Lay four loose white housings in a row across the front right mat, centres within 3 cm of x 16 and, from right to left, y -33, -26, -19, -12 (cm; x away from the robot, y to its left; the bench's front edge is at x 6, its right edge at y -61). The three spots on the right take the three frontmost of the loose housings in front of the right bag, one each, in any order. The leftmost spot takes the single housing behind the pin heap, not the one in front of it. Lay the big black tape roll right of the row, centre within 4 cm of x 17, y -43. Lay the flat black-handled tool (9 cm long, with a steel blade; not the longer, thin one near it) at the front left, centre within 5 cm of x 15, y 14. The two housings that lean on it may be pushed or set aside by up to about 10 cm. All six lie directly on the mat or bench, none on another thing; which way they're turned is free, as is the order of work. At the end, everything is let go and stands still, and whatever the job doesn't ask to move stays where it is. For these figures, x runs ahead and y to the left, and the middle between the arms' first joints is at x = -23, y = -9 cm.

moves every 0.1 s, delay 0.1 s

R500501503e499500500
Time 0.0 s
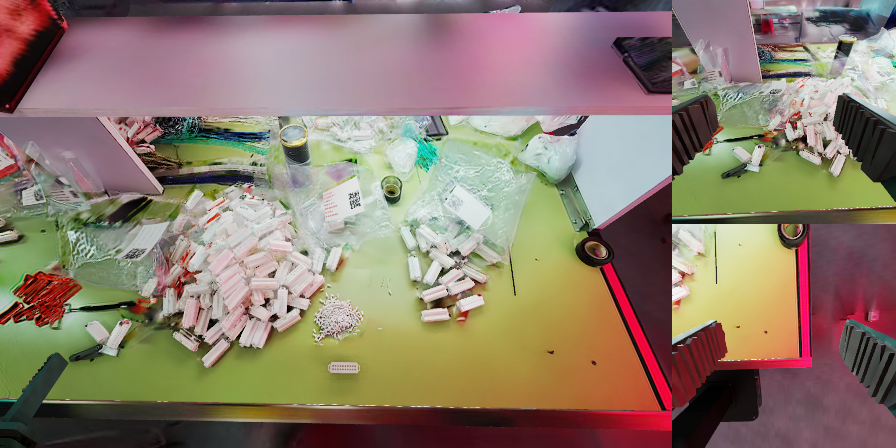C560 R634604276499597522600503494080e652580215 L405599261502538592600501497080e400577121

R500506511501500501500e497500501
R499511523502501503500e495501501
R500516533503501503500e493501503
R502521540504501503500e491501503
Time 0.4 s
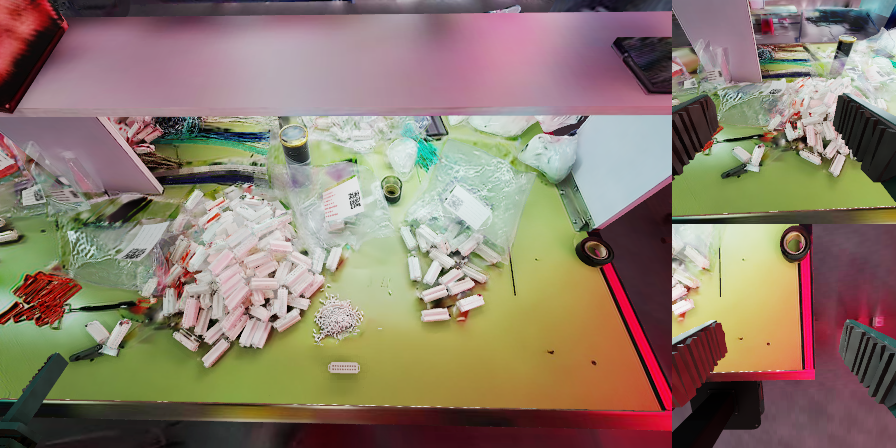C560 R634607284496597526600506494080e650580215 L405599261502538592600501497080e400577121

R504527544505501503500e489501504
R506533545505501502500e488501504
R507538544504501500500e487500505
R508542540504500499500e486500505
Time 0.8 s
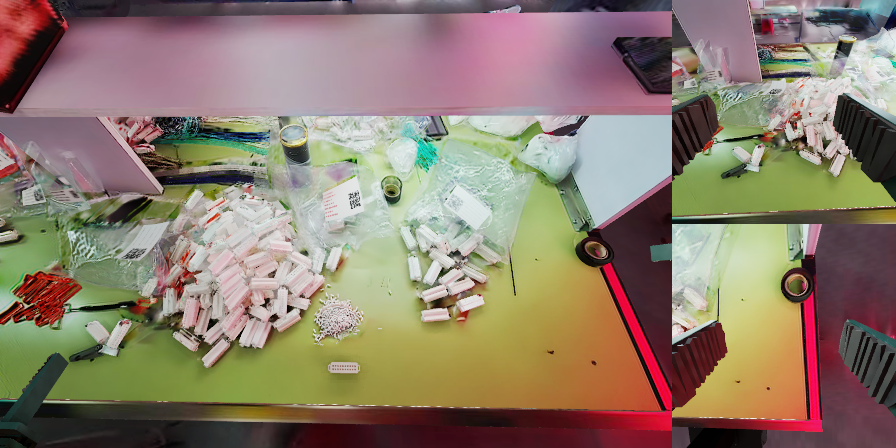C560 R637621307494593535599509493080e645581218 L405599261502538592600501497080e400577121

R508544534504499498500e486500504
R507544527504499496500e487500503
R505543521503499496500e488500503
R503539514502498496500e489499503
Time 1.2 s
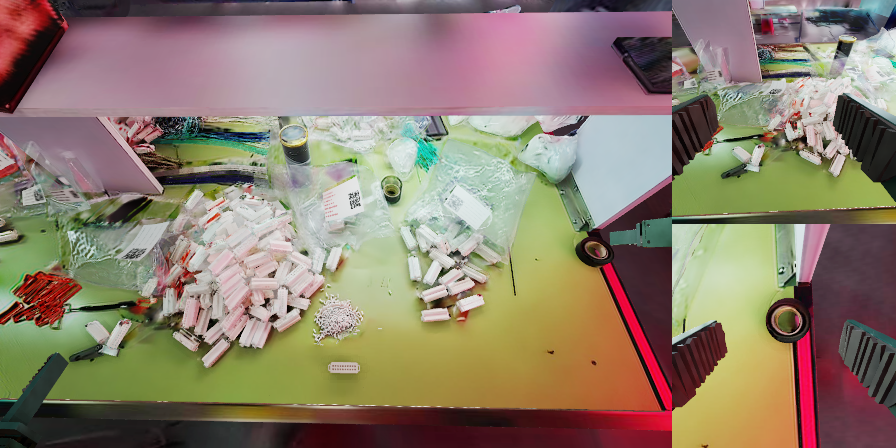C560 R640637319497591541600506495080e640580220 L405599261502538592600501497080e400577121

R502533509501498496500e491500502
R501525504501498497500e494500502
R500515501e496500500
R500507498e499500501
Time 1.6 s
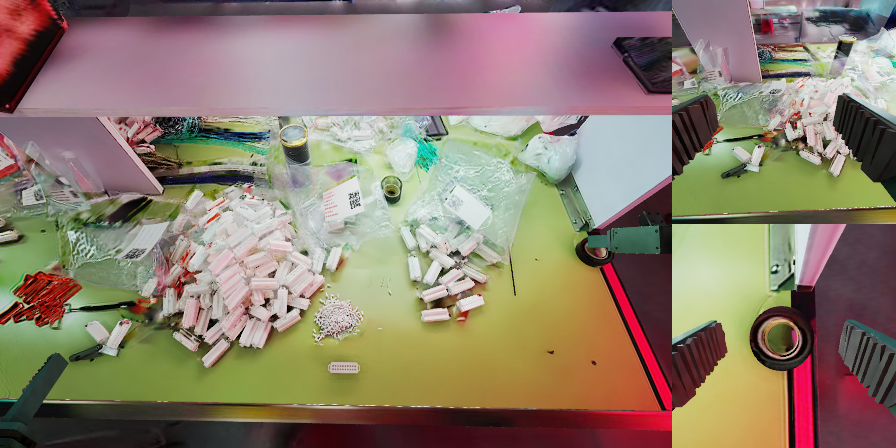C560 R640649324500590544600501498080e636580221 L405599261502538592600501497080e400577121

R500503498
R500502498
R500502497
R500503497
R500503497
R500501498
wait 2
R500507501
R500512502
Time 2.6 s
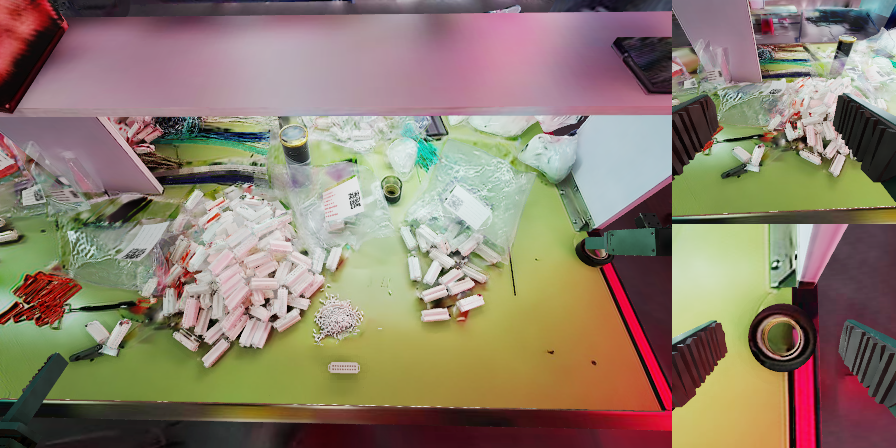C560 R640651324500590543600501498080e636580221 L405599261502538592600501497080e400577121

R499509501
R499509500
R499510500
R500509500
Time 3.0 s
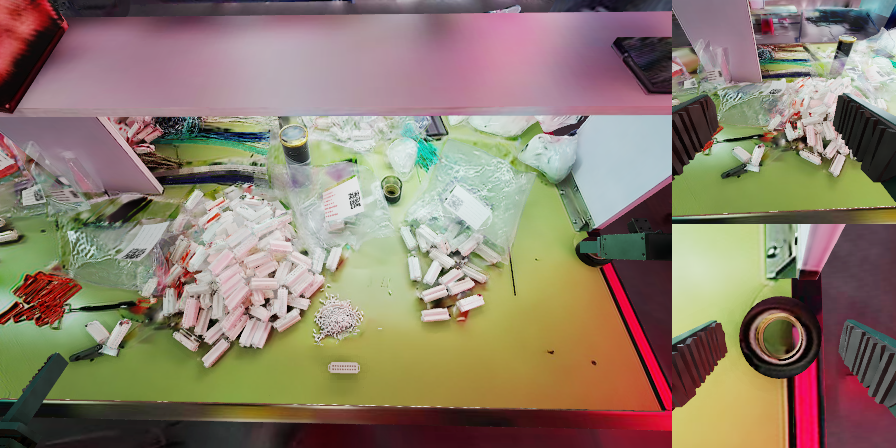C560 R641655323500590543600501498080e636580221 L405599261502538592600501497080e400577121

R500508500
R500508500
R500507500
R499504500
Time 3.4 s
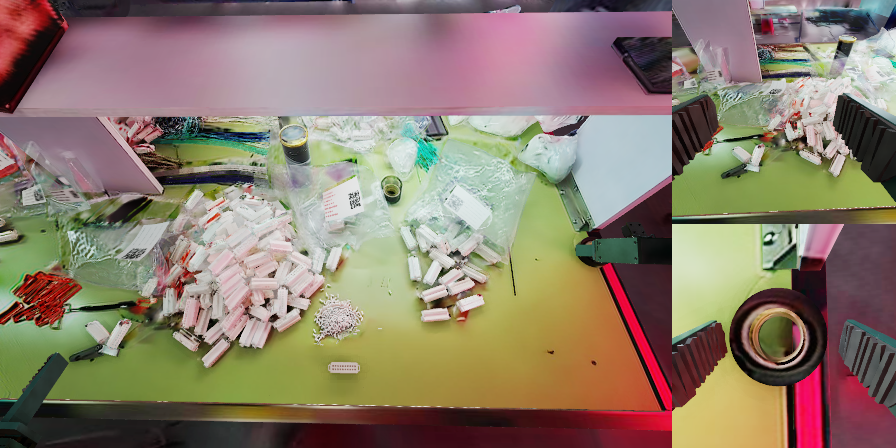C560 R641659323501590543600500498080e635579222 L405599261502538592600501497080e400577121

R499502500
R500503500
R500502500500499499460
R500501500500499499460
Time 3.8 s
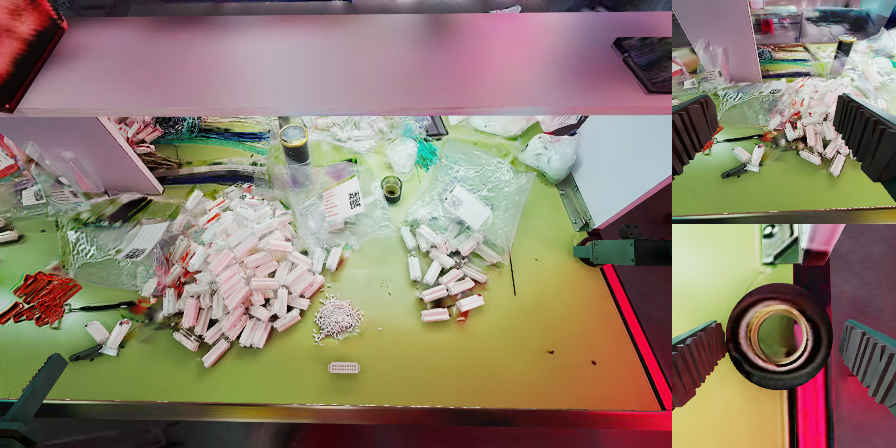C560 R640660323500590543600500498071e635579222 L405599261502538592600501497080e400577121

R500500500500500500460
R500499500500500500460
R500500500500500500460
R500500500500500500460
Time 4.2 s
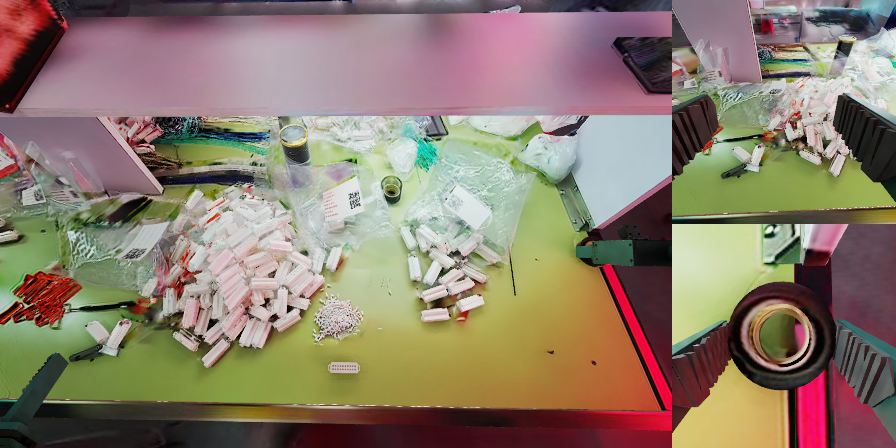C560 R640660323501590543600500499067e635579222 L405599261502538592600501497080e400577121

R500494500
R500488500
R500487500
R500488501
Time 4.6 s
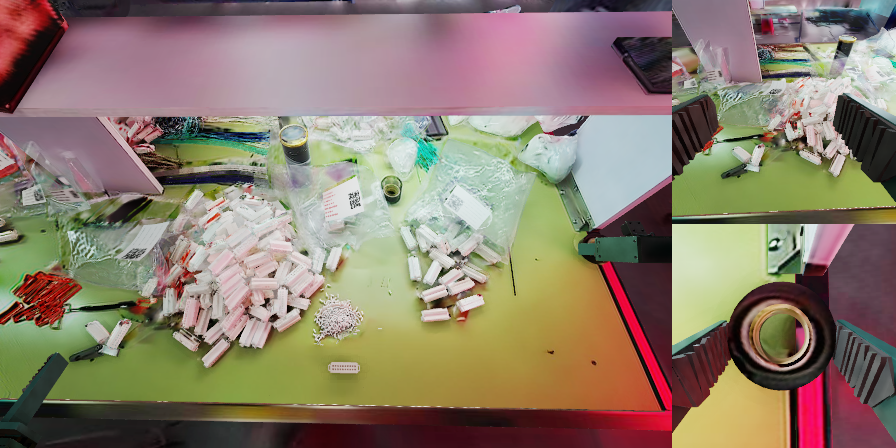C560 R640657324500590543600500499067e635580222 L405599261502538592600501497080e400577121

R500494500
hold
hold
hold
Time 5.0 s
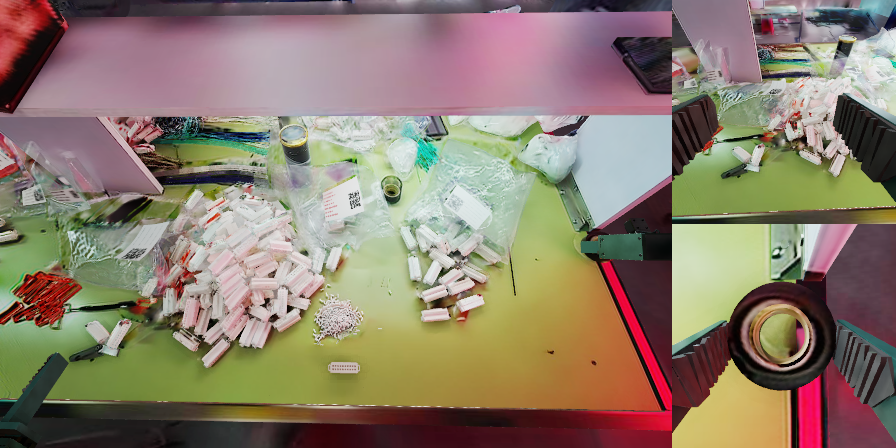C560 R640654324500590543600500499067e636580221 L405599261502538592600501497080e400577121

hold
R501500498e502501498
R501499494501499498490e506505491
R500498488502497496490e511510482
R495498480502495495490e516512475
R487499470502493495490e521514467
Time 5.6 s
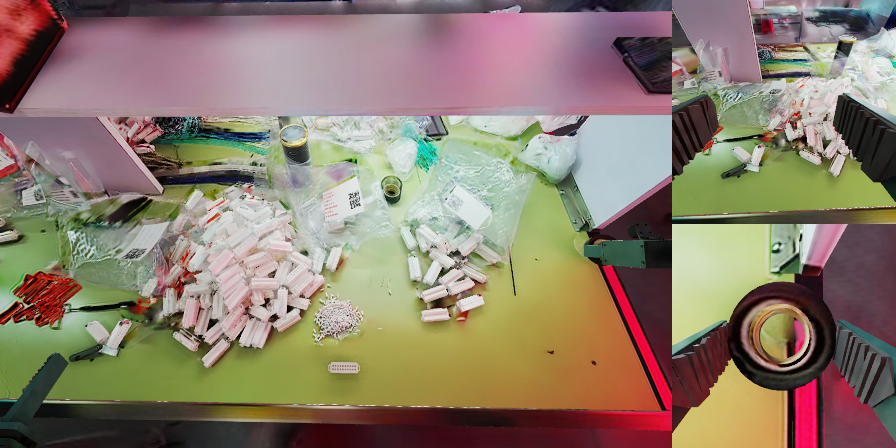C560 R640653320503589545600496502067e639583216 L405599261502538592600501497080e400577121

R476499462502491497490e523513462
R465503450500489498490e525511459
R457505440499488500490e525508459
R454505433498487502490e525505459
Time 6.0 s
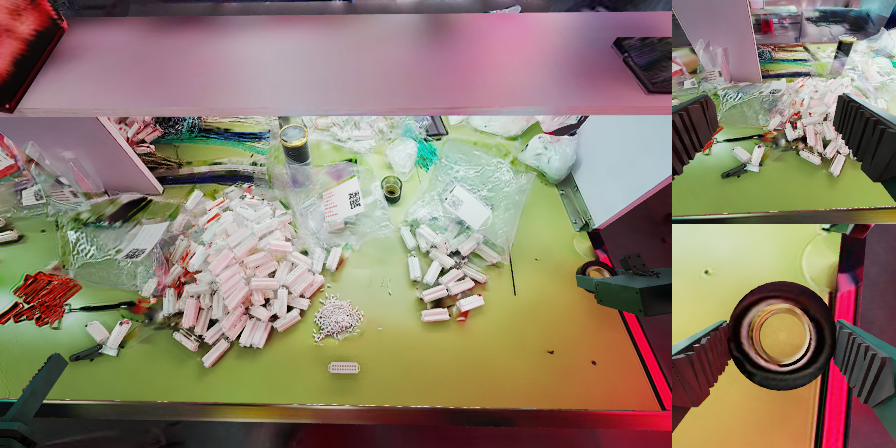C560 R624653299498588547598492518067e650588198 L405599261502538592600501497080e400577121

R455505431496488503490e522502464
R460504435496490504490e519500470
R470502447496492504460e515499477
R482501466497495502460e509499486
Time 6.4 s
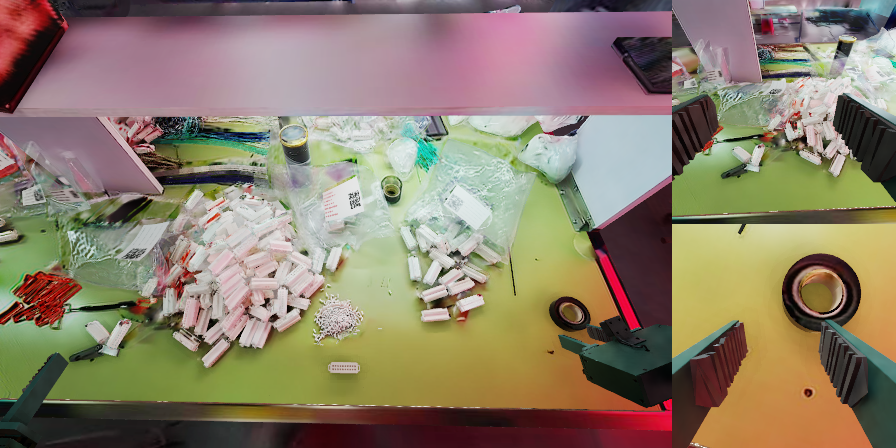C560 R607655272486590541594499533039e657589186 L405599261502538592600501497080e400577121

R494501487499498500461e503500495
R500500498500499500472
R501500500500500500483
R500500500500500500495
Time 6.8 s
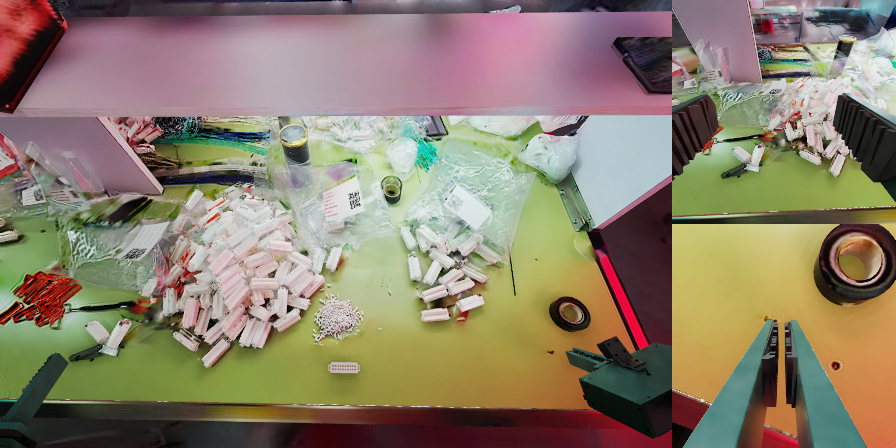C560 R605655269485590540594500535003e659588183 L405599261502538592600501497080e400577121

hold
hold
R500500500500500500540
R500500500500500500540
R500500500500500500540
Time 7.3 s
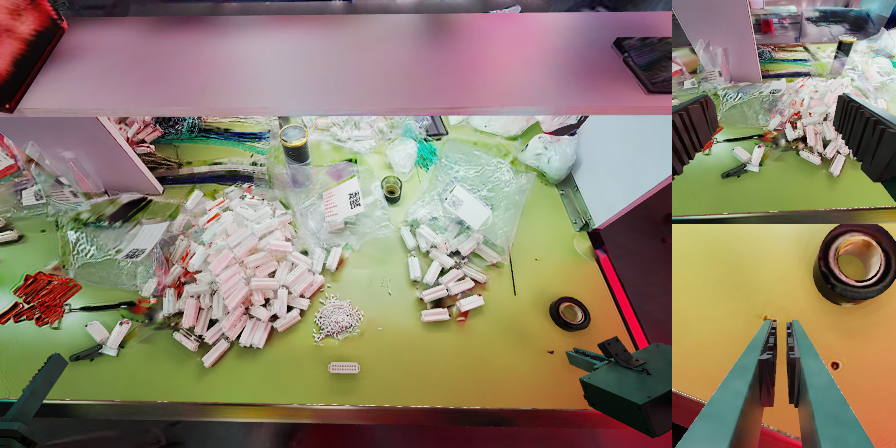C560 R605655269485590540594500535019e659588183 L405599261502538592600501497080e400577121

R500500500500500500540
R500500500500500500540
R500500500500500500538
R500500500500500500527
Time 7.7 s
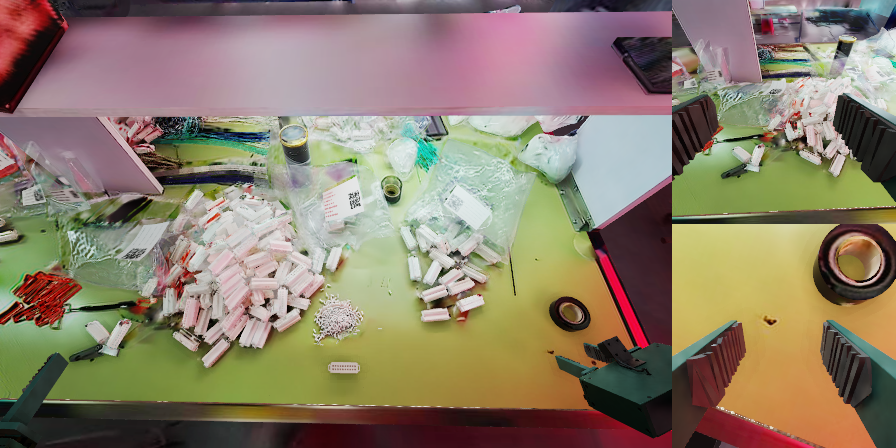C560 R605655269485590540594500535059e659588183 L405599261502538592600501497080e400577121

R500500500500500500515
hold
hold
hold
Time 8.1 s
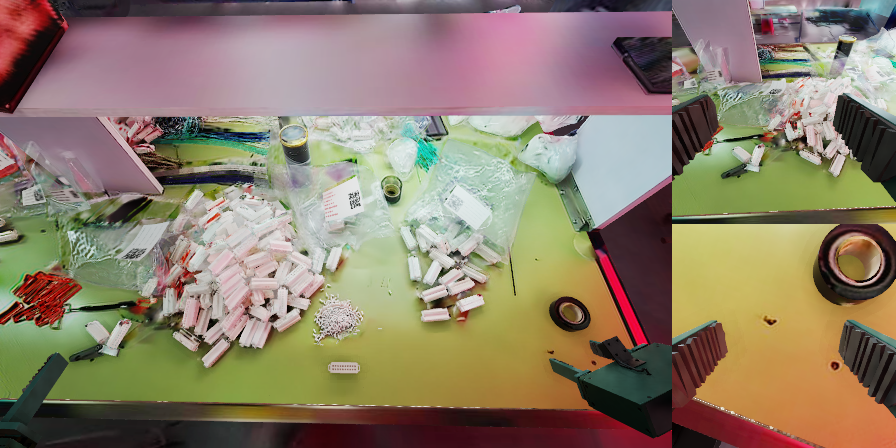C560 R605655269485590540594500535080e656589186 L405599261502538592600501497080e400577121

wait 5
R510497525501511499500e486504512
R527490564501531499500e459507534
R526486566500534501500e454505539
R511491531500516501500e477501521
R501497506
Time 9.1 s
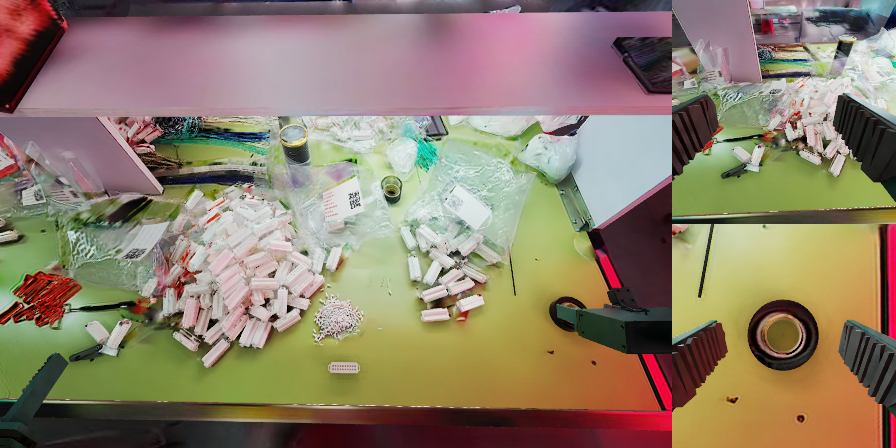C560 R614651289500590543600500500080e647590194 L405599261502538592600501497080e400577121

hold
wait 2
R500505500
R501511500
R501507500
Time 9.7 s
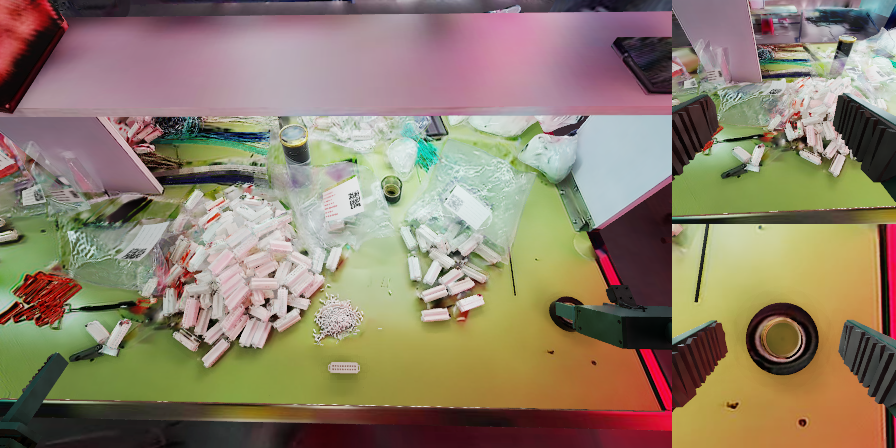C560 R615653290500590543600500499080e645590195 L405599261502538592600501497080e400577121

R500506500
R500509500
R500510500
R500509500
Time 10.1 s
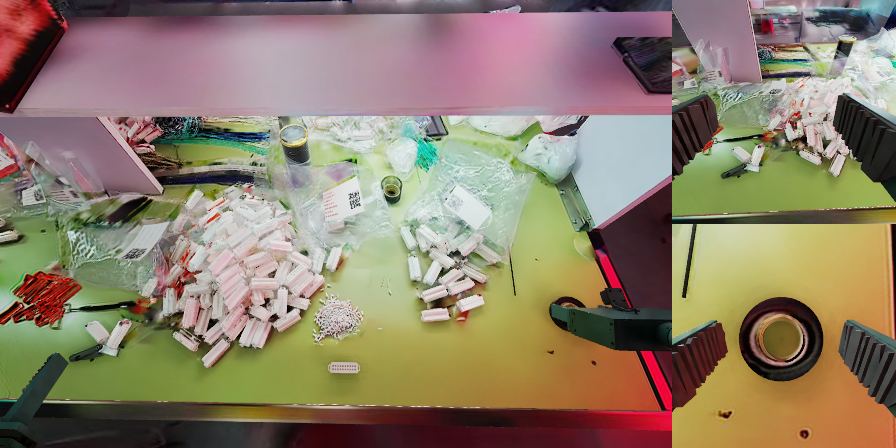C560 R615656290501590543600500499080e645590194 L405599261502538592600501497080e400577121

R500507500
R500507500
R500505500
R500503500
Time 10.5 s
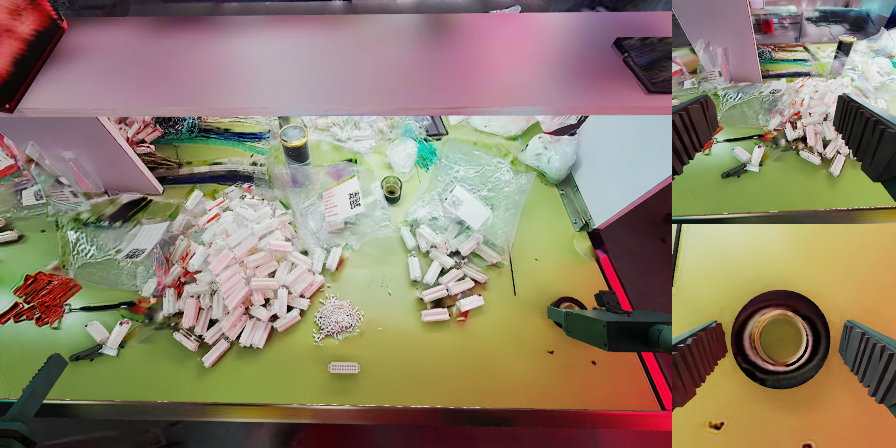C560 R615659290501590543600500499080e644591194 L405599261502538592600501497080e400577121

R500503500
R500502500500500500460
R500500500500500500460
R500500500500500500460
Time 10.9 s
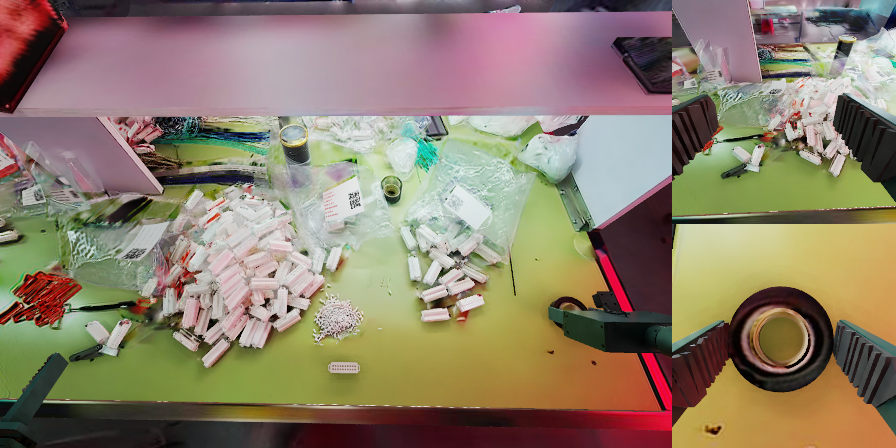C560 R615660290500590543600500499067e644591194 L405599261502538592600501497080e400577121

R500500500500500500460
R500500500500500500460
R501500500500500500460
R500494500
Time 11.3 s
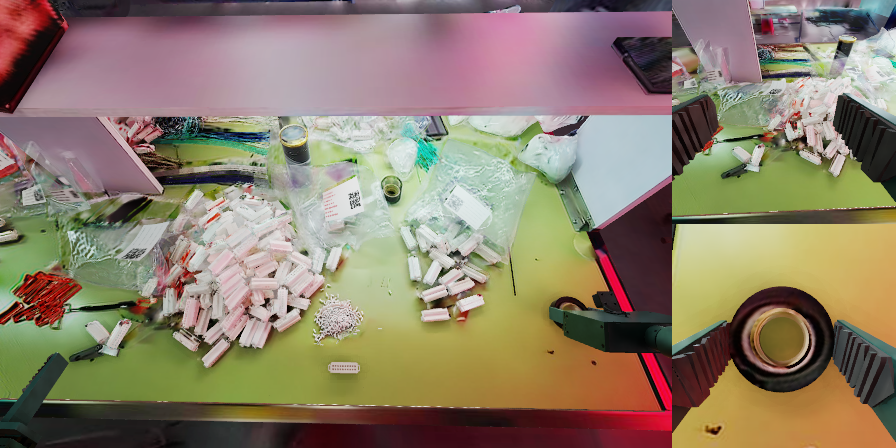C560 R615660290500590543600500499067e644591194 L405599261502538592600501497080e400577121

R500488500
R500486501
R500488500
R500494500
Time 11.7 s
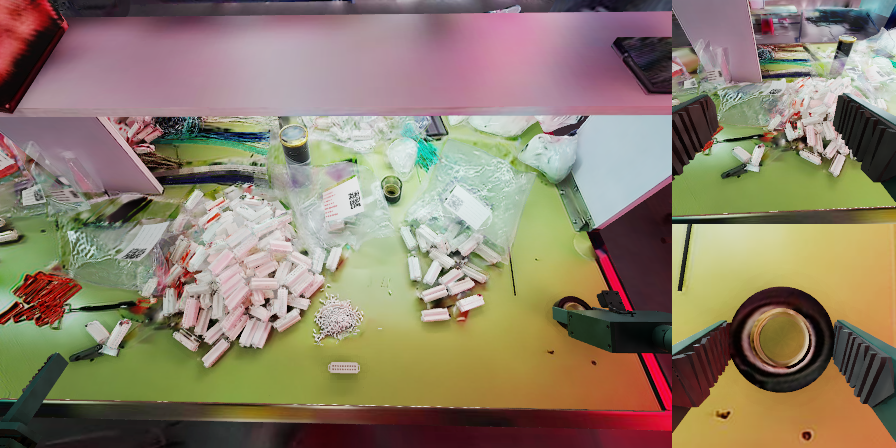C560 R614655289500591543600500500067e645590194 L405599261502538592600501497080e400577121

hold
hold
hold
R496500490500494500490e510500493
R485500465501480499490e530497478
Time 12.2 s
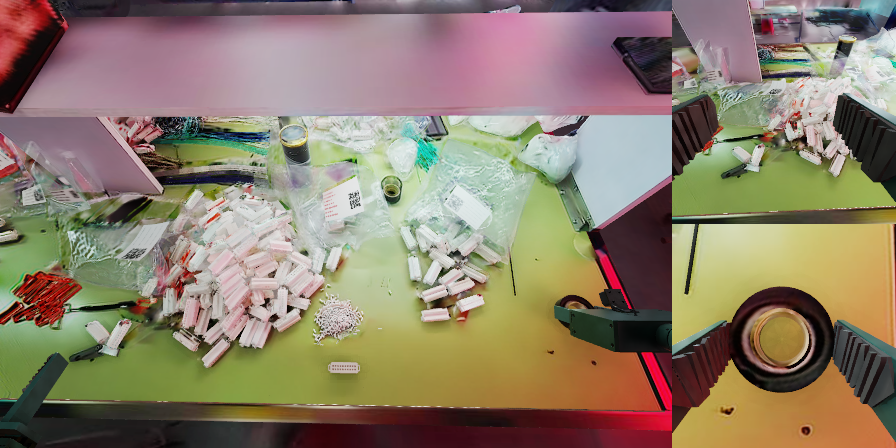C560 R614654288499590543600500503067e648590192 L405599261502538592600501497080e400577121

R475501441500470500490e544493469
R478502444499475501490e536492475
R492501474499489500490e516496489
R499501494
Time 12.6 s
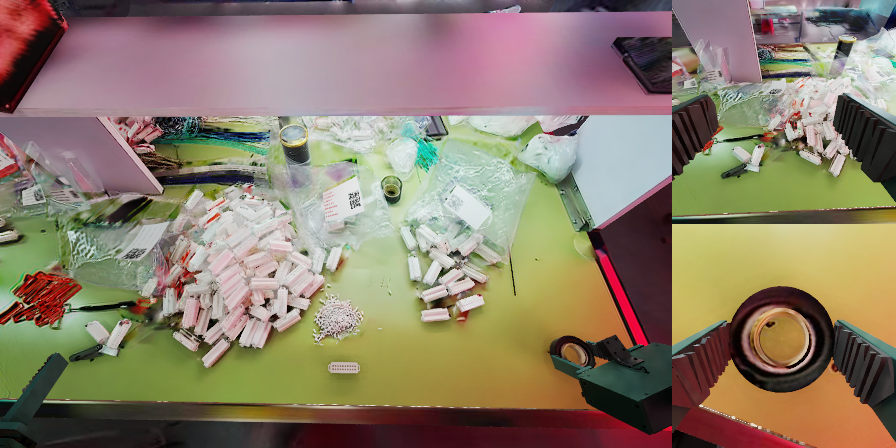C560 R605655269485591540594500534067e659588184 L405599261502538592600501497080e400577121

hold
hold
hold
R500505501
R500509500
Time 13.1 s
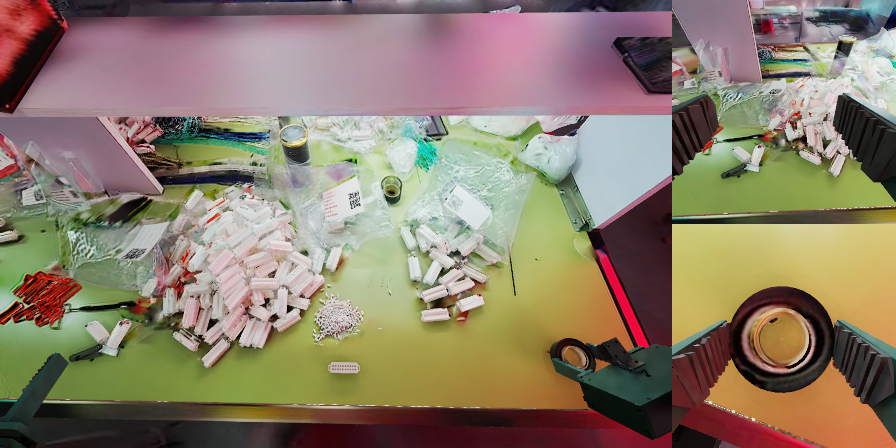C560 R605655269485591540594500535067e660588184 L405599261502538592600501497080e400577121

R500510500
R500509500
R500507500
R500504500
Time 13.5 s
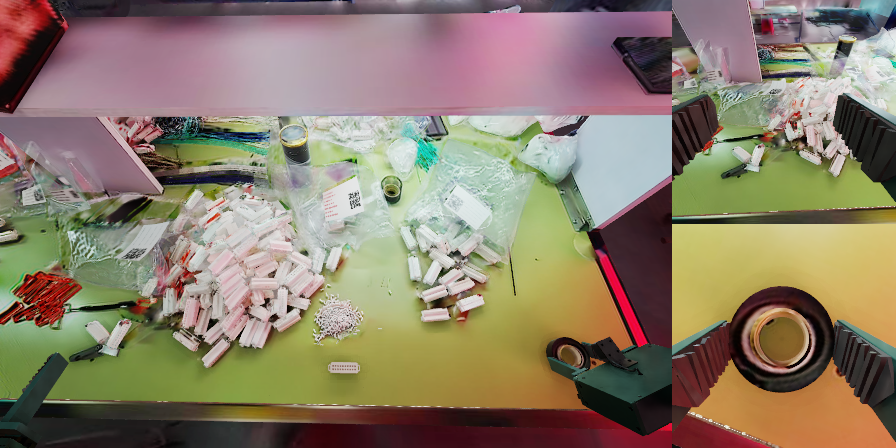C560 R606659270485590540594500535067e659588183 L405599261502538592600501497080e400577121

R500503500
R500502500500500500514
R500501500500500500514
R500500500500500500511
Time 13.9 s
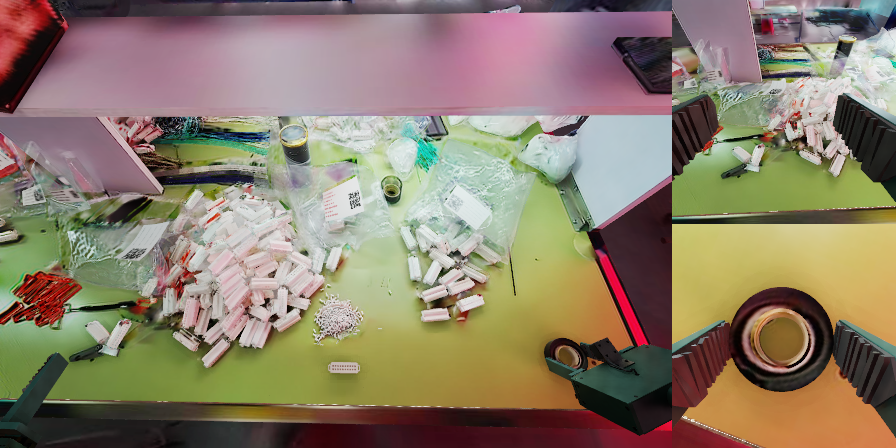C560 R606660270485590540594500535079e659588183 L405599261502538592600501497080e400577121

hold
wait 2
R500494500
R500488500
R500487500
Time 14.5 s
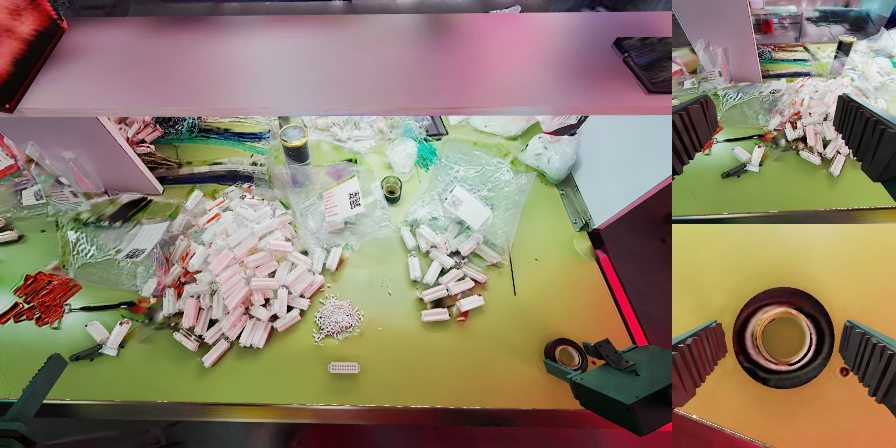C560 R605659269485590540594500535080e659588183 L405599261502538592600501497080e400577121

R500488500500500500488
R500488500500500500488
R500493500500501500494
hold
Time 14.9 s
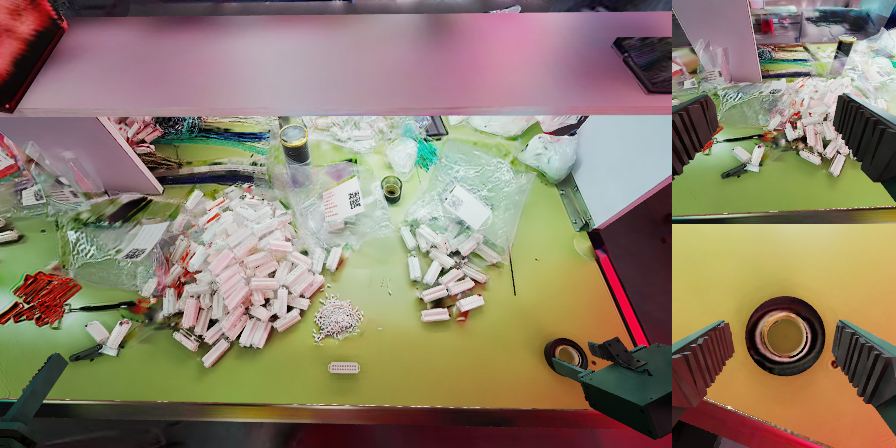C560 R605653269485590540594500535069e660588184 L405599261502538592600501497080e400577121

hold
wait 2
R499501506e496501503
R494504519500502499500e481505512
R485506533499505498500e461508523
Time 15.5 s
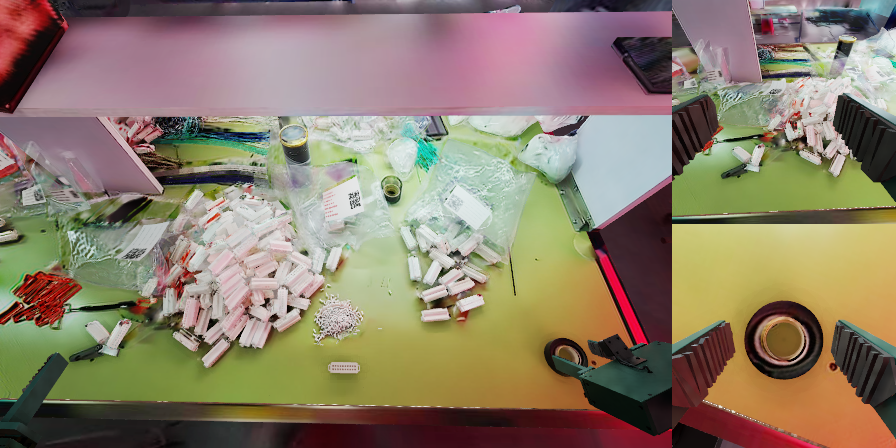C560 R605654271486591540594500534069e656588186 L405599261502538592600501497080e400577121

R472505541497505498500e444507534
R459503541495503499500e434501540
R444498537494501500500e428493542
R436490530494498499500e429485541
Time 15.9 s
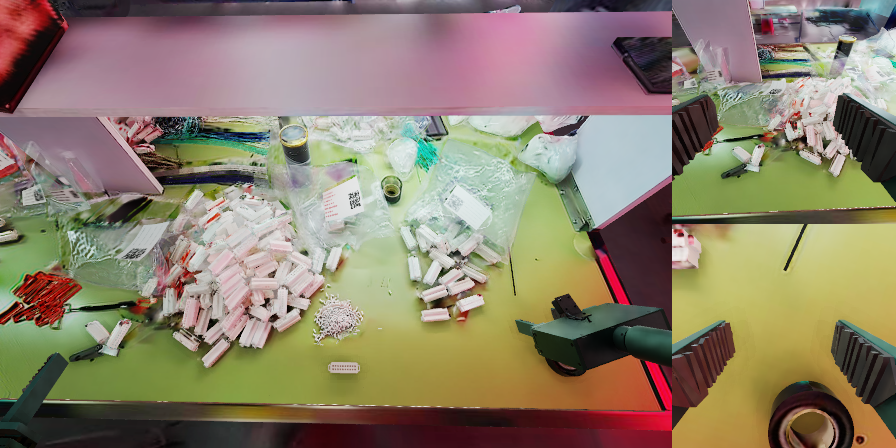C560 R589656289491594534596499528069e631589202 L405599261502538592600501497080e400577121

R435484520494496499500e436479536
R446484511495495500500e451480526
R465488505497496500500e470486515
R486494502e489494505
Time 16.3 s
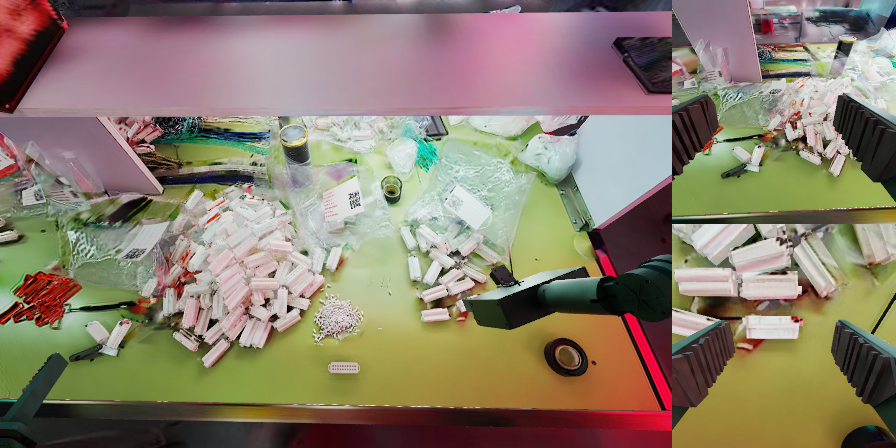C560 R567650295490596527594501534069e610583214 L405599261502538592600501497080e400577121

R497499501
hold
hold
hold
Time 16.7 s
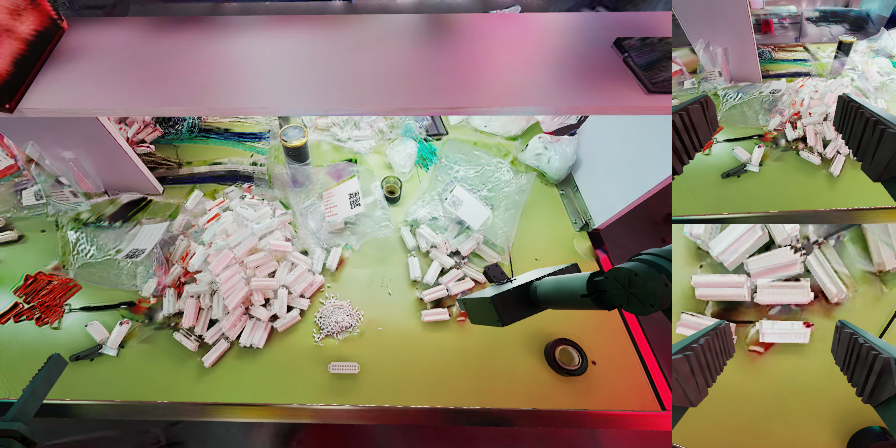C560 R566651295490596526594500535069e608581215 L405599261502538592600501497080e400577121

hold
R500506501e499500499
R500516502500502500500e497500500
R500518502500503500500e497499500
R499509501e498500500
hold
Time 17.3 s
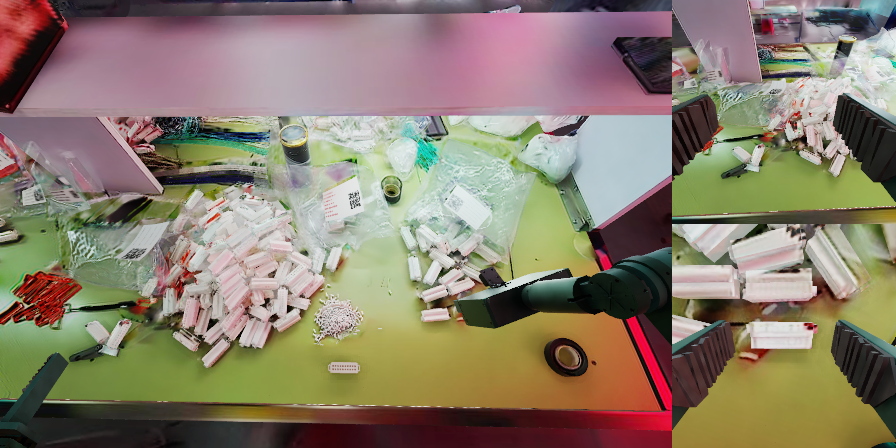C560 R567656295491596526595500533069e607581215 L405599261502538592600501497080e400577121

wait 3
R500501499
R500503499
R500507500
R500510500
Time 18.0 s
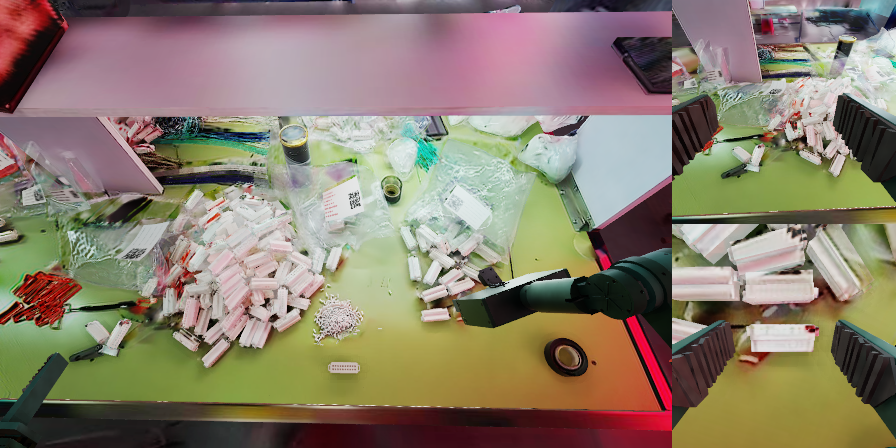C560 R566658296491596526595500532069e607581215 L405599261502538592600501497080e400577121

R500509500
R500507500
R500505500
R500504500
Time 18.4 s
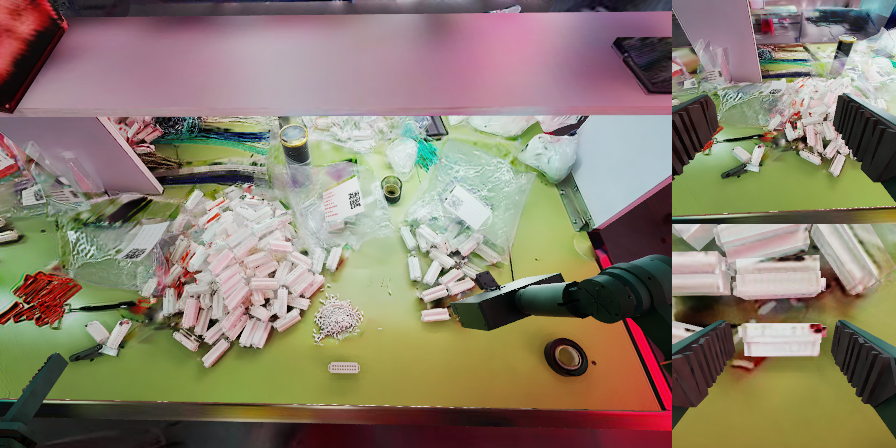C560 R566661295491596526595500532069e607581215 L405599261502538592600501497080e400577121

R500502499500501500460
R500500499500501500460
R500500500500500500460
R500500500500500500460
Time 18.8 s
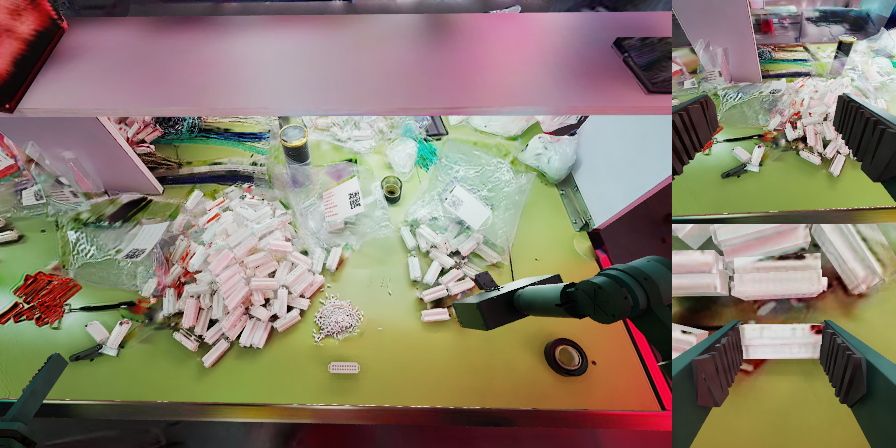C560 R566662296491596526595500531050e606581215 L405599261502538592600501497080e400577121

R500500500500500500460
R500500500500500500460
R500494500
R500488500
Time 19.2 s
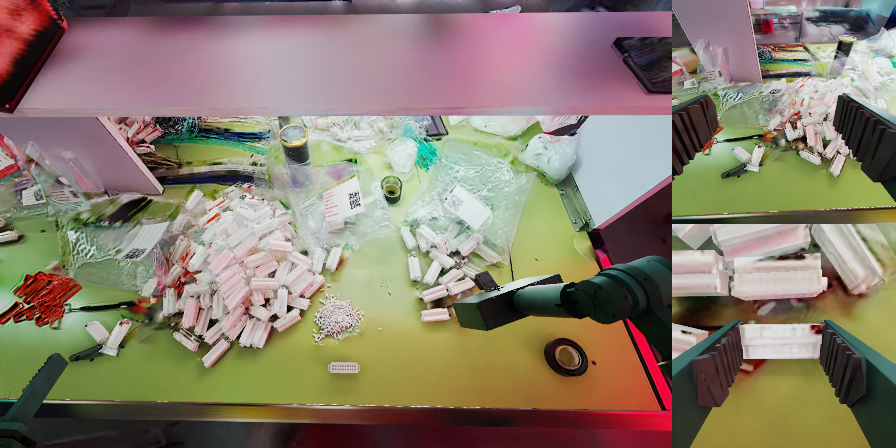C560 R566661296491596526595500531050e606581215 L405599261502538592600501497080e400577121

R500487499
R500487500
R500487500
R500492500
